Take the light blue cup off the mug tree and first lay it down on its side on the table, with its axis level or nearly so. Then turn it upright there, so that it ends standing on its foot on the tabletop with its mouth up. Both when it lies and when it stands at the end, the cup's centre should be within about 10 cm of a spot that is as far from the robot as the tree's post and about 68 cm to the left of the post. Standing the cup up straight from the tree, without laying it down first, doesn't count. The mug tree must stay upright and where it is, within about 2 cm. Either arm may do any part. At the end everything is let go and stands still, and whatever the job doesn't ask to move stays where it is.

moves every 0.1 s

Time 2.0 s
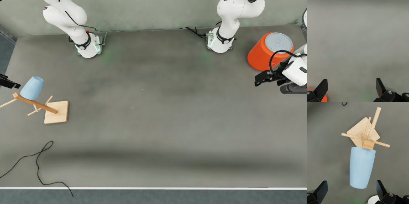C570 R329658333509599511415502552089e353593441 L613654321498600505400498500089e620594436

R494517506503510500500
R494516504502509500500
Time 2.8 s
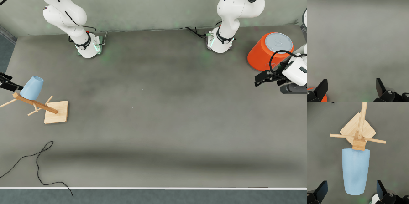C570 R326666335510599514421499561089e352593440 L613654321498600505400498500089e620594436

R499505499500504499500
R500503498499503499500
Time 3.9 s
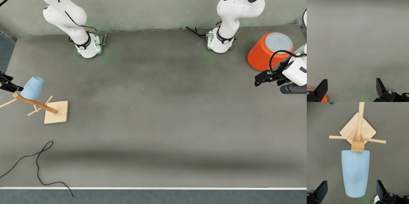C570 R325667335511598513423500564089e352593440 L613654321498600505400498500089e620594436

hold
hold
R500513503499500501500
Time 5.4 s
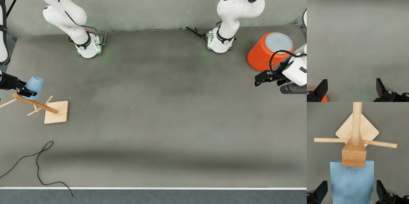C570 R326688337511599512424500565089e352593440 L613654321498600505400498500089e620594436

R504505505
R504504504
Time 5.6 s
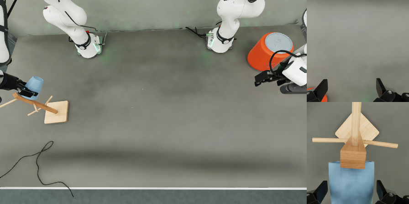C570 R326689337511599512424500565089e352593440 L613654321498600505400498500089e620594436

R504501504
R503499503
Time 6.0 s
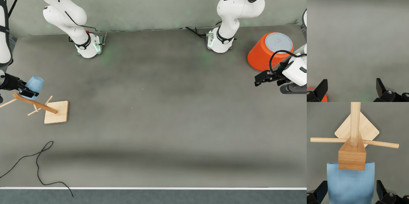C570 R326690337511599512424500565089e352593440 L613654321498600505400498500089e620594436

R503496503
R503496503
R503496503
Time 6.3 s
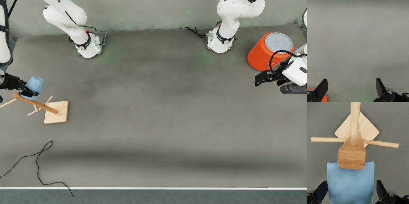C570 R326690338511599512424500565089e352593441 L613654321498600505400498500089e620594436

R503497502
R503498501
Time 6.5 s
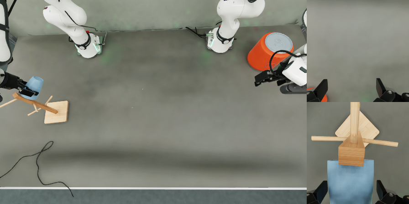C570 R327689338511599511424501565089e352592442 L613654321498600505400498500089e620594436

hold
hold
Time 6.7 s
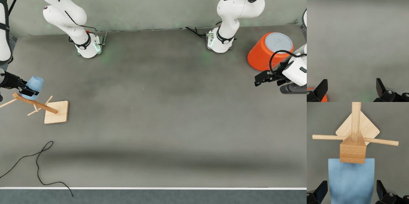C570 R327689338511599511424501565089e353592442 L613654321498600505400498500089e620594436

hold
hold
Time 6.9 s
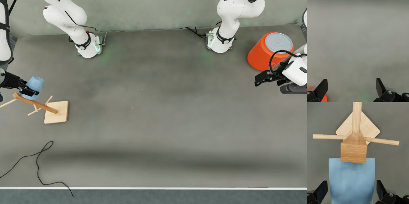C570 R327689338511599511424501565089e353592442 L613654321498600505400498500089e620594436

R498501499
R498501499
R498501499
R498501499
R498501499
R498501499
R498501499500499501460
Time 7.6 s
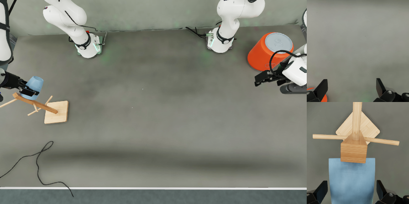C570 R327689338511599511424501565089e353592442 L613654321498600505400498500089e620594436

R498501499500499501460
R499501499500499501460
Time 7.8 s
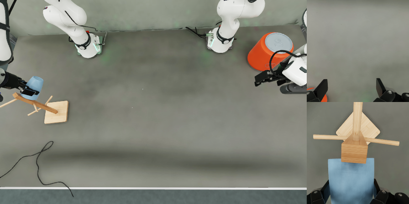C570 R327689338511599511424501565074e353592442 L613654321498600505400498500089e620594436

R498501500500499501460
R498501500500500501460
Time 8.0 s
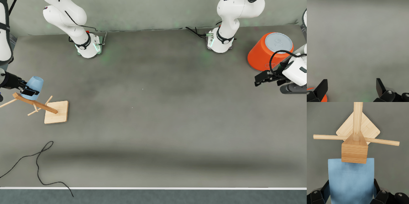C570 R327689338511599511424501565074e353592442 L613654321498600505400498500089e620594436

R498501500500500501460
hold
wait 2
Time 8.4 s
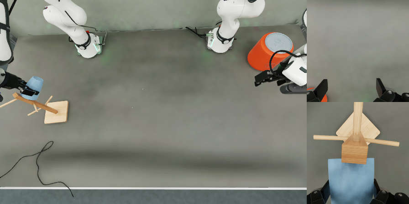C570 R327689338510599511424501565074e353592442 L613654321498600505400498500089e620594436

hold
R505494507
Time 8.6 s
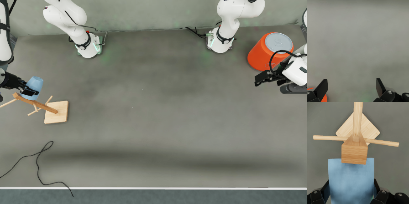C570 R327689338510599511424501564074e353592442 L613654321498600505400498500089e620594436

R511487513
R519481524
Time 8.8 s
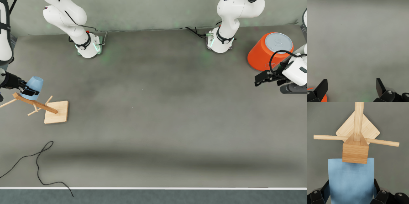C570 R328689338510599511423500564074e353592443 L613654321498600505400498500089e620594436

R527476534
R532472541
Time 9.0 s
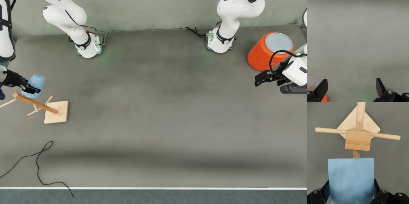C570 R331687341510599511423500564074e353592447 L613654321498600505400498500089e620594436

R532472543
R527475539
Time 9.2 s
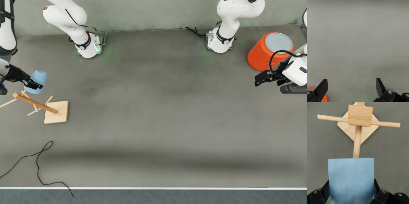C570 R335683346510599511423501563074e354591453 L613654321498600505400498500089e620594436

R522479535
R518483529
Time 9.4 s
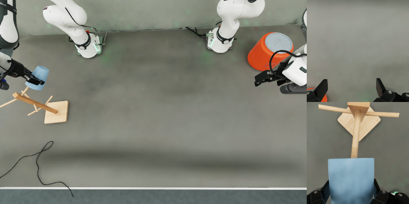C570 R338681350510599511423501563074e355591458 L613654321498600505400498500089e620594436

R515486525
R513488521
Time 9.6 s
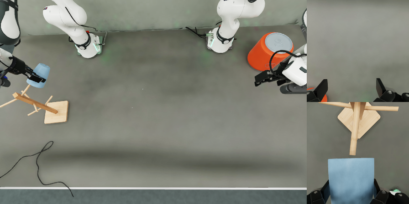C570 R340680352510599510423501563074e355591461 L613654321498600505400498500089e620594436

R512489518
R511489517
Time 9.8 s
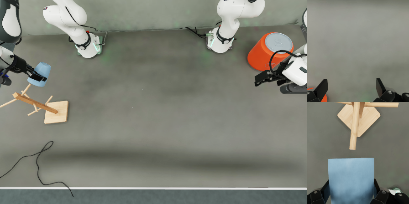C570 R341680354510599511423501563074e356592463 L613654321498600505400498500089e620594436

R510488516
R510488516
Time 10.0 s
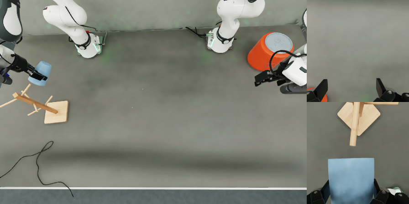C570 R342679355510599511423501563074e356592464 L613654321498600505400498500089e620594436

R510488517
R508489515
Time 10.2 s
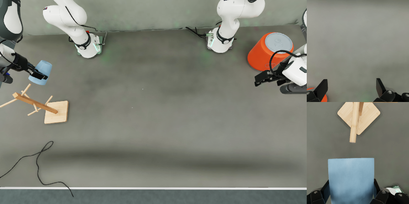C570 R343679356510599511423501563074e356592465 L613654321498600505400498500089e620594436

R507490513
R505491511
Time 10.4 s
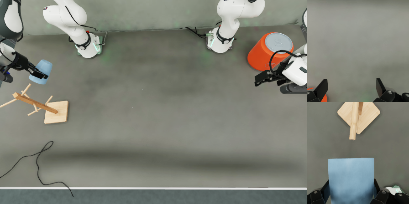C570 R343678356510599511423501564074e356592466 L613654321498600505400498500089e620594436

R505491510
R504492507
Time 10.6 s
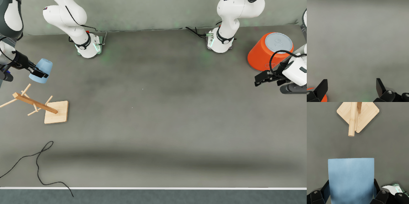C570 R344677358510599511423501564074e356592467 L613654321498600505400498500089e620594436

R502495505
R500498503
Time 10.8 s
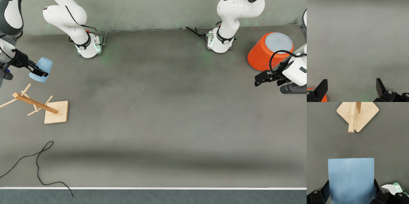C570 R345676359510599511424501565074e357592469 L613654321498600505400498500089e620594436

hold
R498501500
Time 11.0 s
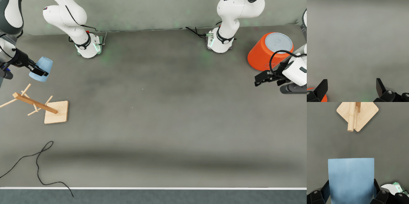C570 R345676359510599511424501565074e357592469 L613654321498600505400498500089e620594436

R498501499
R498501498
R498501498
R498501498
R498501498
R499500498
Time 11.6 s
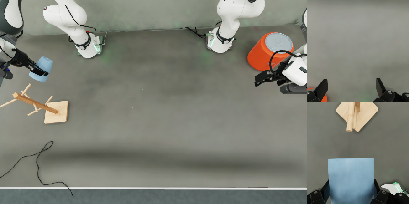C570 R344676359510599511424501565074e357592469 L613654321498600505400498500089e620594436

R499500498
R500501498
R500500498
R513506494500499501490
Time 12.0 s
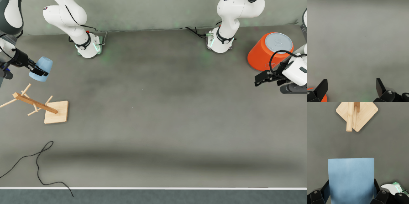C570 R345676359510599511424500565074e357592469 L613654321498600505400498500089e620594436

R526512491499500502490
R538518487497500503490
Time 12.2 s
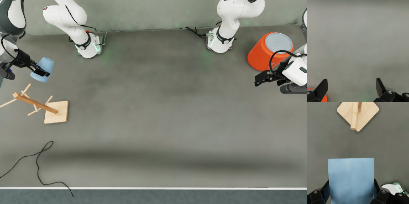C570 R347677358508599511424499564074e357592469 L613654321498600505400498500089e620594436

R534517488497501502490
R538518488497501501490
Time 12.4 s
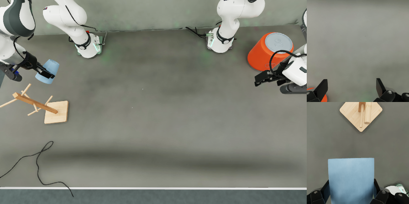C570 R352680357505599509423498564074e358592469 L613654321498600505400498500089e620594436

R541518488497501500490
R546519486496501499490
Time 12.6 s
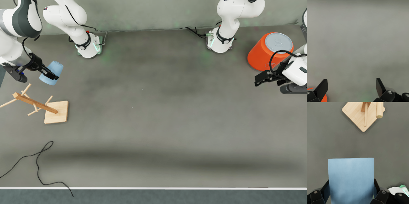C570 R357682355503600508423497564074e359592468 L613654321498600505400498500089e620594436

R539516488497501499490
R542517488497502498490
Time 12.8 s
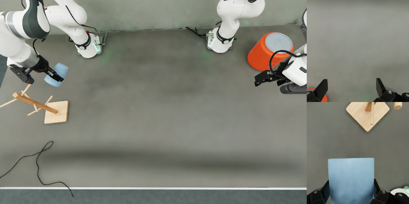C570 R362684354501600507423497564074e359592468 L613654321498600505400498500089e620594436

R544518488497502498490
R549519486496502498490
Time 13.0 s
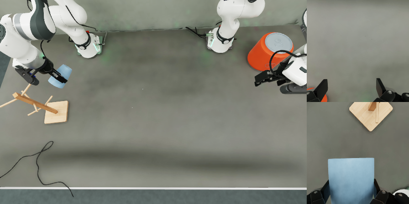C570 R366686353500600505424497564074e360592467 L613654321498600505400498500089e620594436

R543516489497502497490
R545517489497502497490
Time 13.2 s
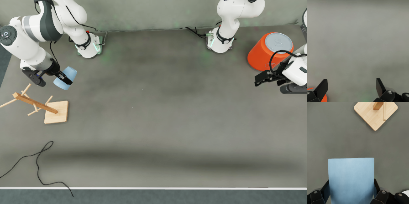C570 R372689351498600503424497564074e360592465 L613654321498600505400498500089e620594436

R546517489497502497490
R550519487497503497490
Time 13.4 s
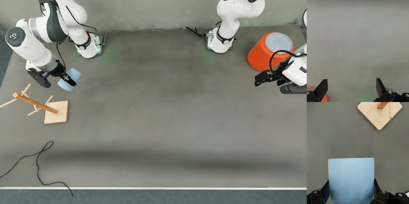C570 R377691350497600501424497565074e361592464 L613654321498600505400498500089e620594436

R543516490498502497490
R544517490498502497490
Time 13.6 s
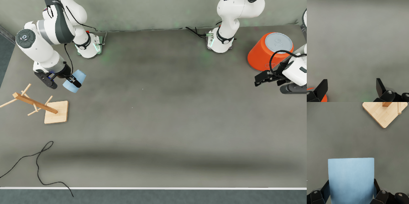C570 R383693348496600500424497565074e362592461 L613654321498600505400498500089e620594436

R545518489498502498490
R549519487497503498490
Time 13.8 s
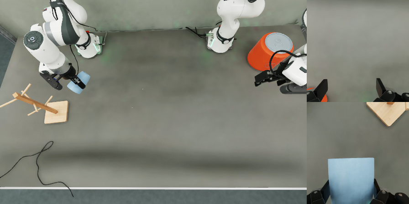C570 R388696347496600499424498565074e362591459 L613654321498600505400498500089e620594436

R541515489498502498490
R541515487498502499490
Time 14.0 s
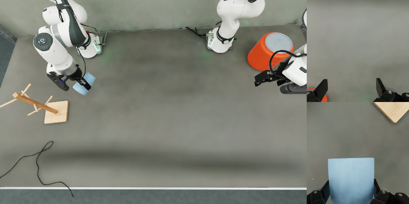C570 R394699347496600497425499566074e363591457 L613654321498600505400498500089e620594436

R541514485498502500490
R545515482497502501490
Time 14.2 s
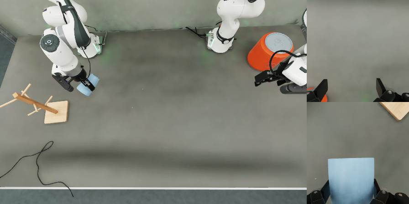C570 R399701346496600496425499566074e364591454 L613654321498600505400498500089e620594436

R538513484
R540514484498501501490
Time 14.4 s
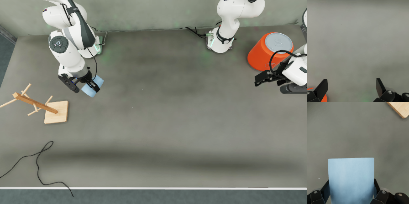C570 R405703345495600495425499567074e365592451 L613654321498600505400498500089e620594436

R541515482497501501490
R545517481497501502490
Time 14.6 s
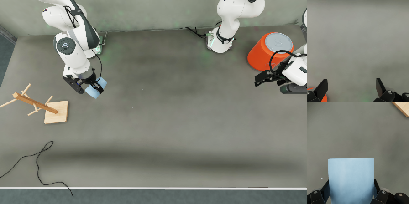C570 R410705343493600493425499567074e366592447 L613654321498600505400498500089e620594436

R538514484
R540515484498501501490
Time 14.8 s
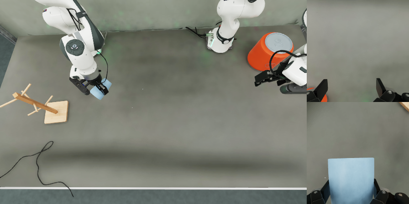C570 R415707342492599492425499567074e367593443 L613654321498600505400498500089e620594436

R542516482497502501490
R546518481497502501490
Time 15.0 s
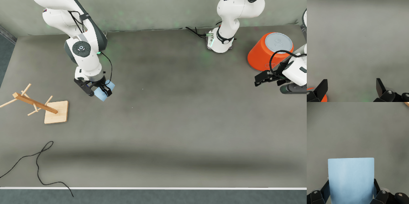C570 R420709340490599490426499567074e368593439 L613654321498600505400498500089e620594436

R540515485
R542516485498501501490
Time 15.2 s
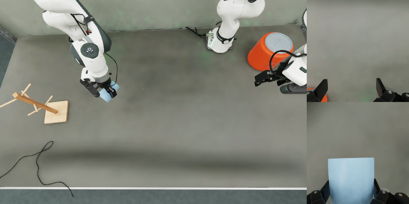C570 R425712339489599489426499567074e370595435 L613654321498600505400498500089e620594436

R543517483498501501490
R547518482497502502490
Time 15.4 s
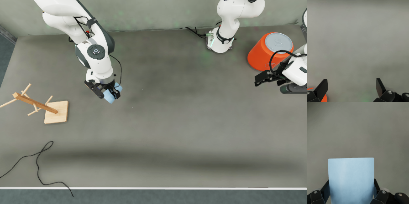C570 R430714337488599488426500567074e371596431 L613654321498600505400498500089e620594436

R540516485
R541518485498502501490
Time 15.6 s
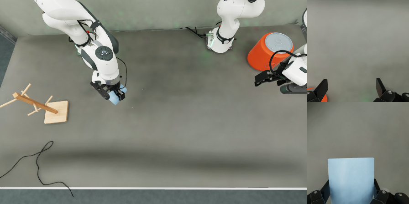C570 R436716336488598486426500568074e373598426 L613654321498600505400498500089e620594436

R542518484498502502490
R545519484498502503490
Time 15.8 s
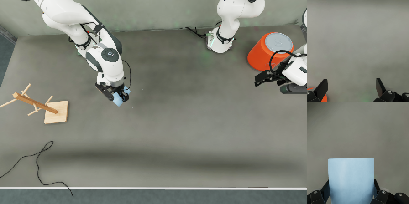C570 R441718334487598485427501568074e375600422 L613654321498600505400498500089e620594436

R537516487499501502490
R538518487499502503490
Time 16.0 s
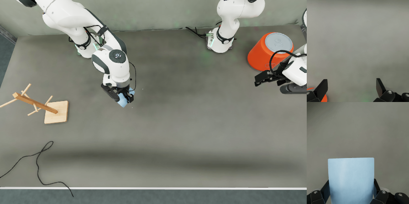C570 R447720333486598484426501568074e378603418 L613654321498600505400498500089e620594436

R538519485498502503490
R542520483497502504490
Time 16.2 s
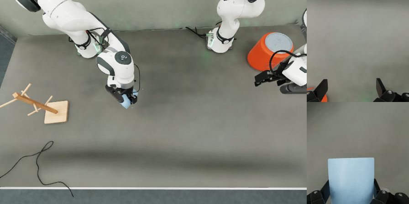C570 R452722332485597483427501568074e380605415 L613654321498600505400498500089e620594436

R535517486498502504490
R537520486498502504490
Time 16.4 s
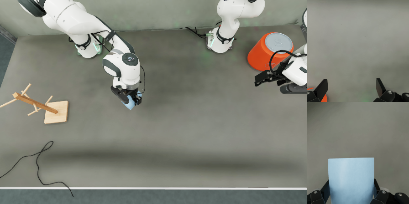C570 R458725331484597482427501568074e384609412 L613654321498600505400498500089e620594436

R538521484498502504490
R542524482497502505490
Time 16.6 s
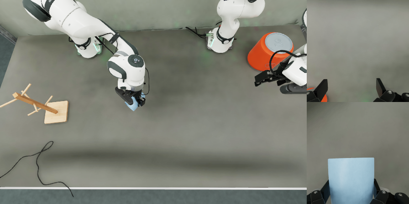C570 R463727329483597481427501568074e387612409 L613654321498600505400498500089e620594436

R534520485497502504490
R534525486497502504490
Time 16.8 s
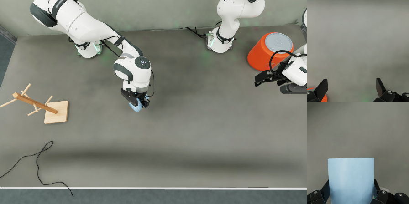C570 R468730328482596480427501569074e391616406 L613654321498600505400498500089e620594436

R534528486497502504490
R537531485497502505490
